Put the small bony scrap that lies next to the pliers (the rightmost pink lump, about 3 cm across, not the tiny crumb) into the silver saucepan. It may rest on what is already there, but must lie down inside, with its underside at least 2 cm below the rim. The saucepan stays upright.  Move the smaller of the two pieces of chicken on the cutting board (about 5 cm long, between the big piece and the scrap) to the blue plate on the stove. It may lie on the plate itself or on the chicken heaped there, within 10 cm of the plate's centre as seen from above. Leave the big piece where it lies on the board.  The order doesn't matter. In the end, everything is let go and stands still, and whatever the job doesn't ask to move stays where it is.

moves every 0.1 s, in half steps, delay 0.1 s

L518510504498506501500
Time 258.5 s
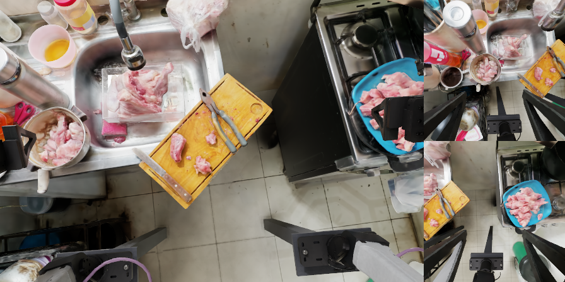C578 R585618286498589546600498509090 L410620275498588547600500503090

L537518505495512503500
L569536510489520506500
L589546513488526507500
L607558517484530509495
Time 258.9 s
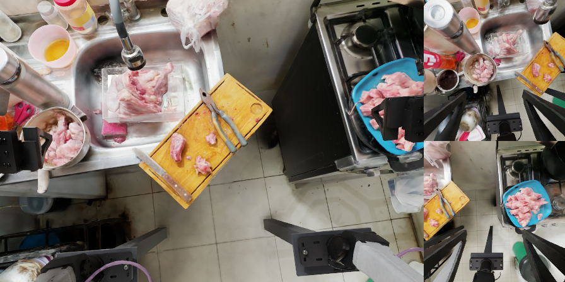C578 R585618286498589546600498509090 L423625276504591542599502487089

L614566522482532510495
L619570526482532512495
L621572525482532512500
L621570525482532512500
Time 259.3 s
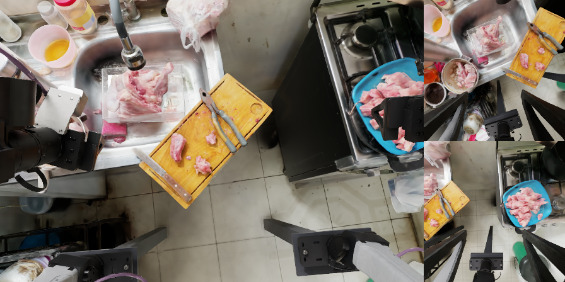C578 R585618286498589546600498509090 L442635279507595532594504466084

L621570525483532511500
L622566527483534511495
L626558531485534510495
L627554533487536509494
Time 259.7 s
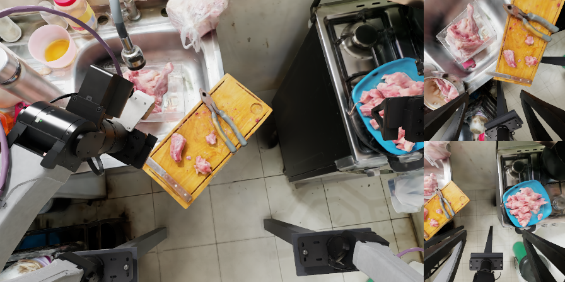C578 R585618286498589546600498509090 L463648281507598518584504446080

L627560529487538509500
L622570523485540510500
L620576519483542511500
L602578515482540510500
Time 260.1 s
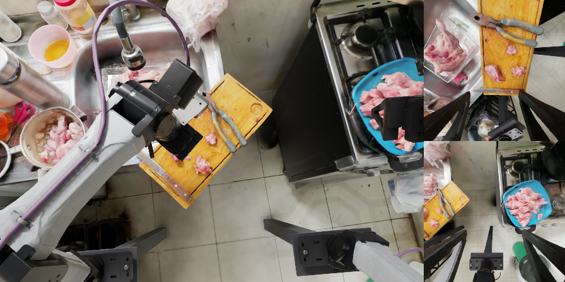C578 R585618286498589546600498509090 L485660287505599510571504430077

L583576510482538510500
L553566501484530509495
L536556494484526509495
L519540489487520505500
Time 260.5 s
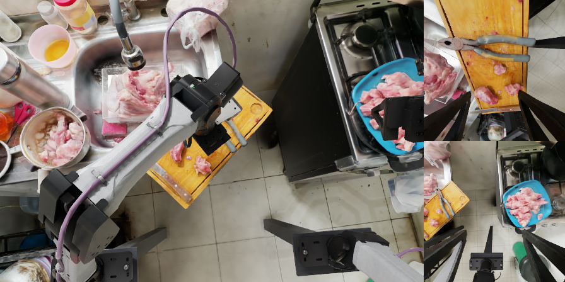C578 R585618286498589546600498509090 L496672290502600504559502419073

L512530489489516504500
L505518488490510503500
L504512491492508502500
L503508489492506502500
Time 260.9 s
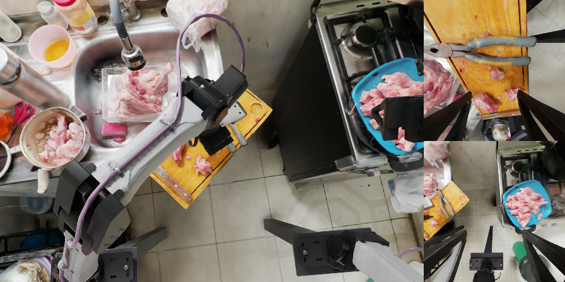C578 R585618286498589546600498509090 L498675290501600501554501416073

L503506489492504502500
L501506490492504502500
L500506488493504504500
L498506488493502504500
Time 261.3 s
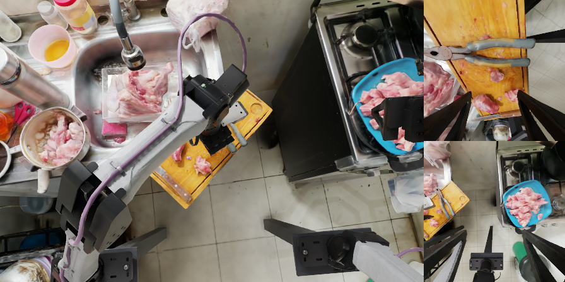C578 R585618286498589546600498509090 L498676290502600501553500415073

L496504489495502503500
L498500492
hold
hold
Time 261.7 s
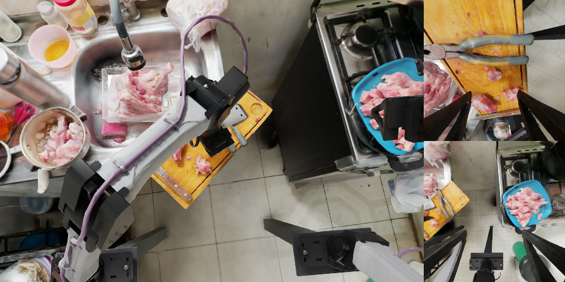C578 R585618286498589546600498509090 L498676288500600498552498415073

hold
hold
L505512504500500500495
L508524507500500500495
L512542509500500500492
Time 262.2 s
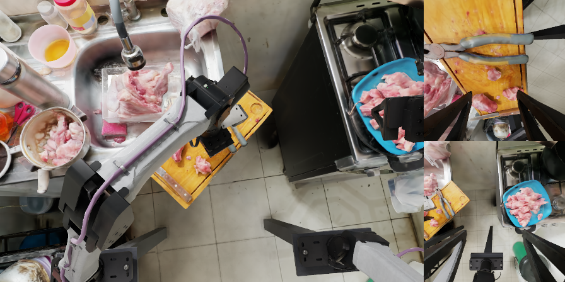C578 R585618286498589546600498509090 L498677288500600498552498415069

L516556512502500499492
L514554513504500498492
L510552510504500498492
L506542506502498499492
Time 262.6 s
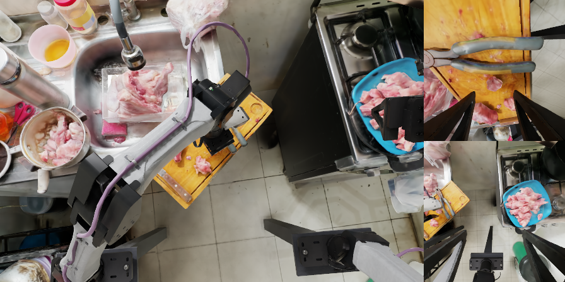C578 R585618286498589546600498509090 L500684289500600498552498415058

L503536505502498499492
L502528504502498499493
L501522502
L499518503
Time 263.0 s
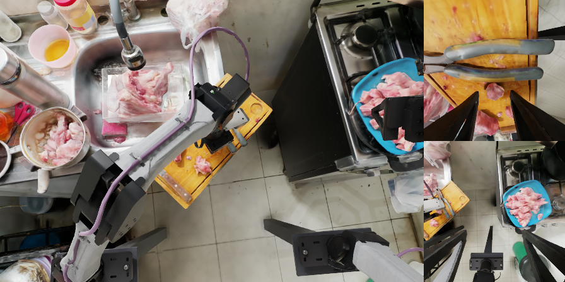C578 R585618286498589546600498509090 L500687290500600498552498415048

L498516501
L497516499500498500495
L496516497498498501495
L496516497498498501492
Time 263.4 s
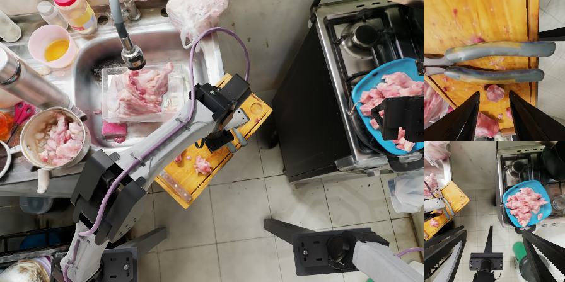C578 R585618286498589546600498509090 L500687290501600499552499415044

L498512501500500500492
L498508501500500500492
L500504500500500500492
L500502500500500500492
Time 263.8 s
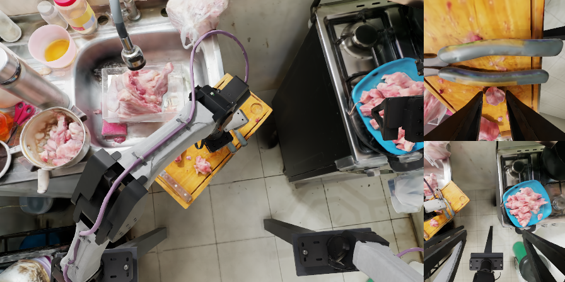C578 R585618286498589546600498509090 L500689290500600498552498415033

L498500501500500500492
L498500501500500500492
L498500501500500500492
L500500500500500500492
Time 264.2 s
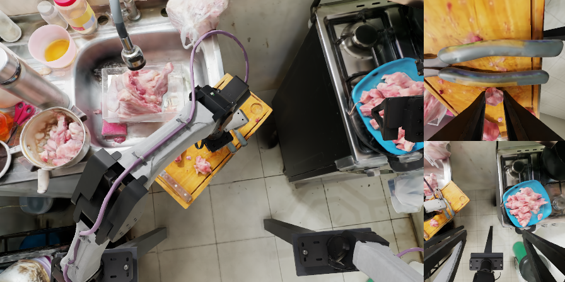C578 R585618286498589546600498509090 L500689290501600499552498415025

L500500500500500500492
L500500500500500500495
L498500501500500500495
L500500500500500500506
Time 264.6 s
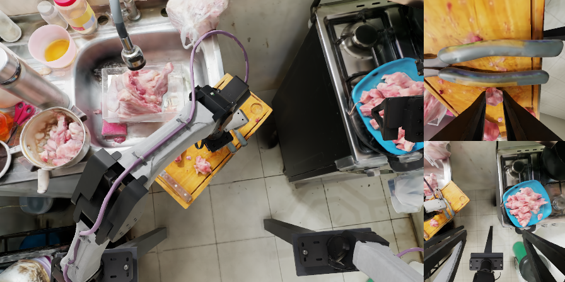C578 R585618286498589546600498509090 L500689290501600499552498415025

hold
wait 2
L496480500
L495458498
L481422499
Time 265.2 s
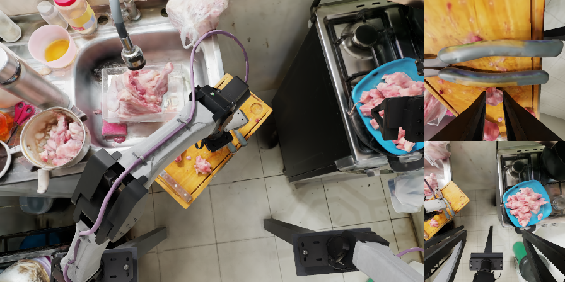C578 R585618286498589546600498509090 L500689290500600498552498415025

L469384497
L434362500
L398348501505500497500
R482510496497498499500 L361370500505500497500
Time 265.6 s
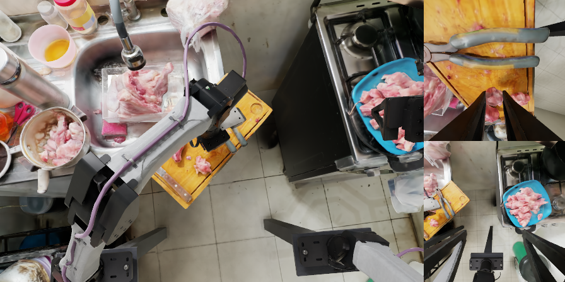C578 R585618286498589546600498509090 L493677289500600497552498415025

R463520495495496498500 L341408493
R432536487490494499500 L335448485
R411546483489494497500 L338468488500506500500
R393554479486496496495 L344470494505508497500
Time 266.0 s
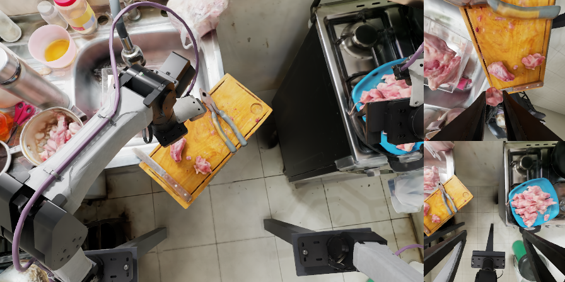C578 R575624285495592540599498517090 L467668287499600493556495417025

R384558479488498495495 L349466503511510496500
R380562481487502493495 L352464503513512495500
R380568485485504494500 L353466505511512496500
R380572488483506493500 L349470503511514499500
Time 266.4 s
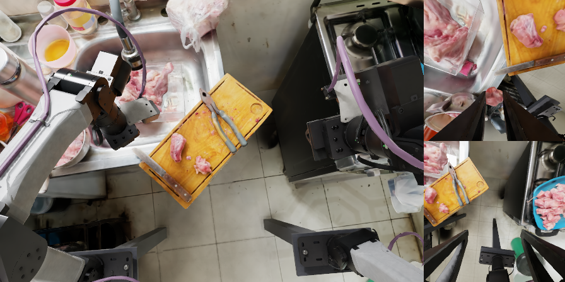C578 R553634280494595530596497528083 L441667286501600494557495418025

R380572488484504495500 L348472501511514499500
R379570486485504494500 L348472496509514500500
R376568486485502494500 L348472496509514500500
R372566486486500496493 L352484496510516501500
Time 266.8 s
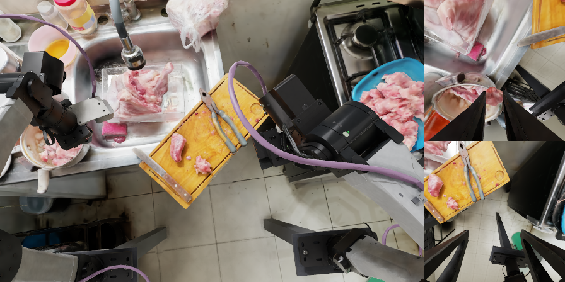C578 R532648276498598518594496533083 L415667286502600494557494418025

R367562490487498498493 L353498498510516501500
R368566488487498500494 L379524504508516502500
R369572485484496500500 L400550509506516503500
R388576483484496500500 L439562513505514502500
